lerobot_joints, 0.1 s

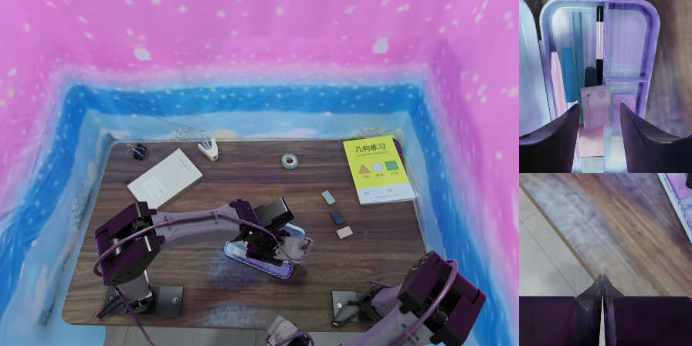R joints 133 86 38 -29 63 72, -64 -42 57, 58 68 -45, 77 -63 5, 0. L joints -64 104 67 -37 16 42, 135 -20 30, -14 -36 -92, -95 32 2, 39. Camera -90 -18 891, 49 2 -87, 3 -100 -1
{"right_j1.pos": 132.5, "right_j2.pos": 86.1, "right_j3.pos": 37.9, "right_j4.pos": -28.7, "right_j5.pos": 62.5, "right_j6.pos": 72.3, "right_grip.pos": 0, "left_j1.pos": -63.6, "left_j2.pos": 103.7, "left_j3.pos": 66.5, "left_j4.pos": -36.8, "left_j5.pos": 16.4, "left_j6.pos": 42.4, "left_grip.pos": 44}

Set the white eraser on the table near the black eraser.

{"right_j1.pos": 132.5, "right_j2.pos": 86.1, "right_j3.pos": 37.9, "right_j4.pos": -28.7, "right_j5.pos": 62.5, "right_j6.pos": 72.3, "right_grip.pos": 0, "left_j1.pos": -63.6, "left_j2.pos": 103.7, "left_j3.pos": 66.5, "left_j4.pos": -36.8, "left_j5.pos": 16.4, "left_j6.pos": 42.4, "left_grip.pos": 18}
